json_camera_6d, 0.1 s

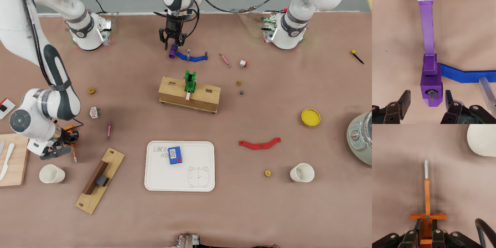R -525 82 1063, -2 27 96, -95 31 -10, 14. L -74 -384 1201, -13 74 66, 96 25 -9, 52. Camera 1050, -2 -33 -94
{"right": {"position": [-0.525, 0.082, 1.063], "rotation": [0.326, 0.913, -0.246, -0.945, 0.311, -0.100], "gripper": 0.014}, "left": {"position": [-0.074, -0.384, 1.201], "rotation": [0.234, -0.626, 0.744, 0.964, 0.251, -0.092], "gripper": 0.052}}

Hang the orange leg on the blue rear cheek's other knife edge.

{"right": {"position": [-0.506, 0.061, 1.034], "rotation": [0.234, 0.946, -0.223, -0.972, 0.229, -0.049], "gripper": 0.000}, "left": {"position": [-0.062, -0.401, 1.172], "rotation": [0.226, -0.627, 0.746, 0.967, 0.234, -0.097], "gripper": 0.052}}
